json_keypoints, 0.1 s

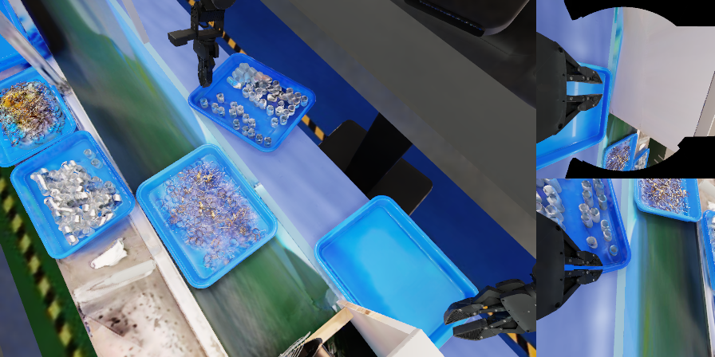R 202 -604 25, 35 9 -93, -4 -99 -12, 9. L 265 403 170, 69 -21 -69, -9 -97 21, 27. Camera 529 103 866, -27 -29 -92, -74 68 0
{"right": {"points": [159.8, -615.5, 137.2, 202.5, -589.7, 27.1, 201.2, -618.6, 23.7]}, "left": {"points": [181.6, 428.9, 253.0, 262.9, 380.8, 175.4, 266.9, 426.1, 165.5]}}

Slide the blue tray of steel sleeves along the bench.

{"right": {"points": [160.3, -605.6, 137.2, 203.0, -580.7, 27.2, 202.0, -604.6, 24.0]}, "left": {"points": [181.6, 428.7, 253.0, 262.8, 380.1, 175.4, 266.9, 426.5, 165.3]}}
